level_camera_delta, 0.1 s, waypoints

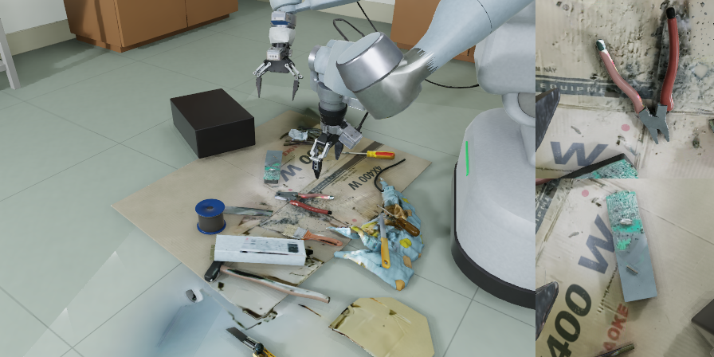R 22 581 1324, -10 89 -44, -97 0 22, 101. L 154 662 1060, 0 100 8, -58 7 -81, 101. Camera 791, 0 55 84, 100 0 0

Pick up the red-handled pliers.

R501501499499500500500 L495505500500500500460
